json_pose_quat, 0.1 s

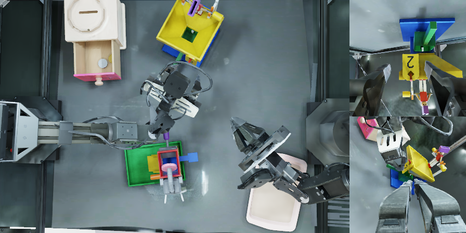R 27 -127 200, 69 70 -16, 58 -40 71, 0. L 158 -11 121, 77 -41 -49, 48 88 2, 57. Camera 6 -4 876, 5 3 -100, 1 -100 -3
{"right": {"position": [0.027, -0.127, 0.200], "rotation": [0.003, 0.531, 0.545, 0.649], "gripper": 0.000}, "left": {"position": [0.158, -0.011, 0.121], "rotation": [0.493, 0.217, 0.835, -0.117], "gripper": 0.057}}

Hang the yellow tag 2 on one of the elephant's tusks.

{"right": {"position": [0.026, -0.124, 0.201], "rotation": [0.002, 0.531, 0.544, 0.649]}, "left": {"position": [0.176, -0.014, 0.114], "rotation": [0.492, 0.212, 0.837, -0.117], "gripper": 0.058}}
